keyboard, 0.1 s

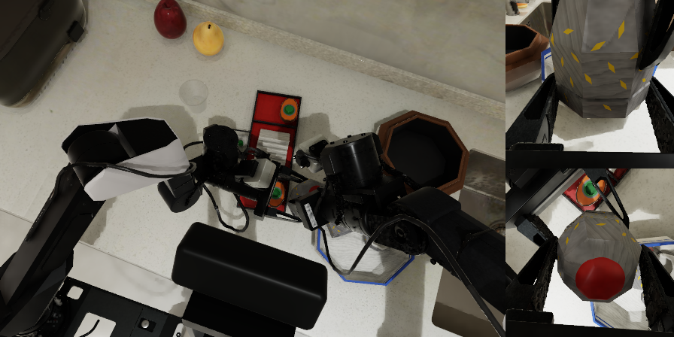R 106 600 123, -26 92 30, 89 10 44, 64. L 98 640 124, 94 2 -33, -33 -1 -94, 64. Camera 781, 1 96 28, 100 -1 0

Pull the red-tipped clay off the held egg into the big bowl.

R> d1 r5 s1 x14 L> s1 x14
